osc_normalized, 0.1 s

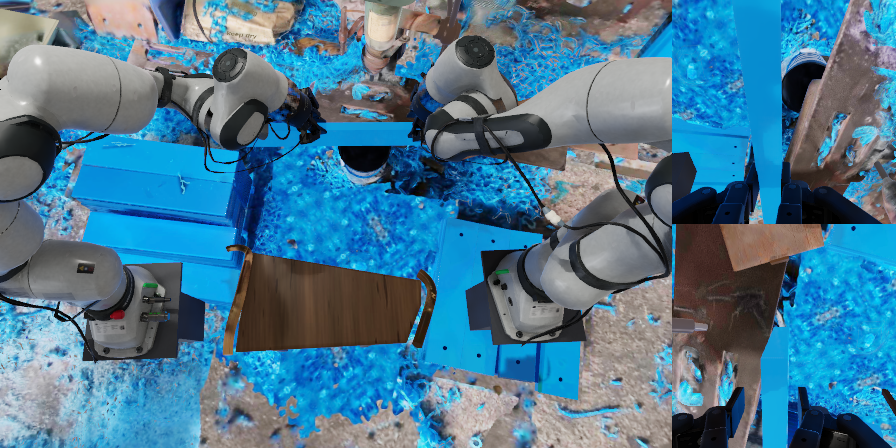R 367 -223 147, 13 14 -98, -99 1 -13, 49. L 366 0 160, 12 -43 -89, 99 -1 14, 22. Camera -175 -17 1163, 28 -1 -96, -4 -100 0

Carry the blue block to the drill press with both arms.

[-0.002, -0.001, 0.005, 0.000, 0.000, 0.000, -0.11, 0.000, 0.000, 0.000, 0.000, 0.000, 0.000, 0.99]
